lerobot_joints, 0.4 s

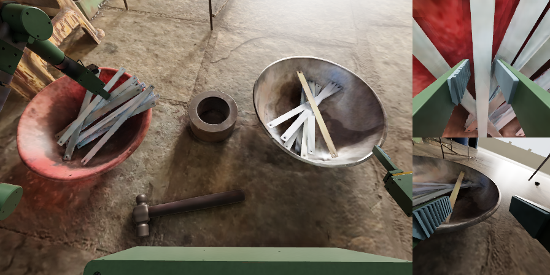R joints 70 -69 -82 -128 14 40 -7, 395 -397 163, 93 1 -36, 12 -96 27, 86. L joints -127 -72 112 -78 -32 96 15, 628 433 82, 16 -11 -98, -56 -83 1, 36. Camera 226 71 579, 43 1 -90, 1 -100 0
{"right_j1.pos": 70.0, "right_j2.pos": -68.6, "right_j3.pos": -81.9, "right_j4.pos": -127.6, "right_j5.pos": 14.3, "right_j6.pos": 39.5, "right_j7.pos": -6.9, "right_grip.pos": 100, "left_j1.pos": -126.7, "left_j2.pos": -72.3, "left_j3.pos": 112.4, "left_j4.pos": -78.2, "left_j5.pos": -31.6, "left_j6.pos": 96.4, "left_j7.pos": 15.3, "left_grip.pos": 42}

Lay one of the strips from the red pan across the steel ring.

{"right_j1.pos": 70.0, "right_j2.pos": -68.6, "right_j3.pos": -81.9, "right_j4.pos": -127.6, "right_j5.pos": 14.3, "right_j6.pos": 39.5, "right_j7.pos": -6.9, "right_grip.pos": 100, "left_j1.pos": -127.0, "left_j2.pos": -72.4, "left_j3.pos": 112.2, "left_j4.pos": -78.7, "left_j5.pos": -31.7, "left_j6.pos": 97.3, "left_j7.pos": 15.0, "left_grip.pos": 0}
